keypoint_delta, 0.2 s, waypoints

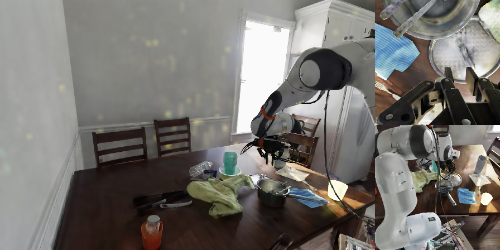R 468 425 944, 18 97 14, -80 6 59, 25. Camera 592, 1 23 97, 100 -2 0

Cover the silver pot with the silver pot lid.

R521528558467508494461503461
